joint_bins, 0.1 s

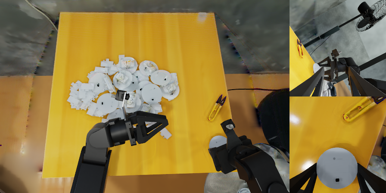R joints -24 26 37 -92 -32 -14 71, 469 -171 27, 41 13 -90, 34 -94 2, 67. L joints 32 -5 -17 51 102 -37 -68, 523 19 150, 18 -97 15, -47 5 88, 43. Camera 362 98 759, 35 -5 -93, -3 -100 4

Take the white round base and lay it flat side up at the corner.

127 129 130 128 127 126 127 129 128 128 128 128 128 128 128 113
